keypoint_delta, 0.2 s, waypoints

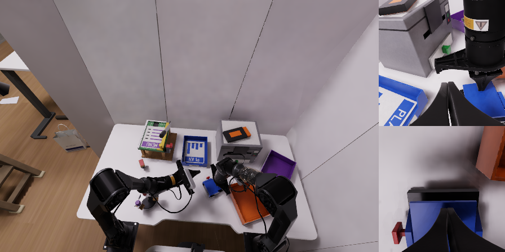R 163 929 345, -1 100 1, 42 1 -91, 0. L 52 812 358, 85 30 44, 40 17 -90, 0. Camera 972, 1 79 62, 100 -2 0

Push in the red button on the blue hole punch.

R505509502500500502500500502 L501516531514509433525511437
